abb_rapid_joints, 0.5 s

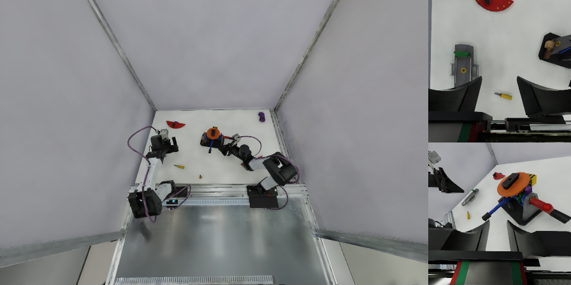R joints 34 89 20 61 -15 24, 287 -40 122, 65 75 -13, 64 -63 -44, 42. L joints 7 59 39 -24 6 -2, 286 322 137, 73 -1 -68, 8 -99 10, 85. Camera -146 2 970, 49 1 -87, -1 -100 -2
T_ROB_R: MoveAbsJ [34.1,88.6,20.0,60.6,-14.6,24.4], vmax, fine, tool0;
T_ROB_R: g_MoveTo 41.8;
T_ROB_L: MoveAbsJ [7.4,58.6,39.5,-24.3,5.9,-2.0], vmax, fine, tool0;
T_ROB_L: g_MoveTo 84.9;

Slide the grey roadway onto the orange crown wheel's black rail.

T_ROB_R: g_MoveTo 41.3;
T_ROB_L: MoveAbsJ [26.2,57.8,32.1,-14.6,23.5,14.0], vmax, fine, tool0;
T_ROB_L: g_MoveTo 86.3;
